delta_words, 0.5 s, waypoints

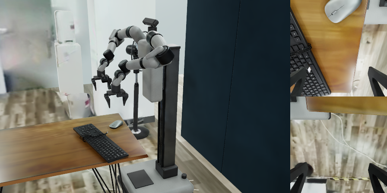R -310 637 1918, 1 100 0, -92 1 -38, 89. L -174 637 1593, 1 100 1, 92 -1 38, 89. Base. Camera 822, 0 34 94, 100 0 0

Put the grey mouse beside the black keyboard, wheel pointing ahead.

B522494500
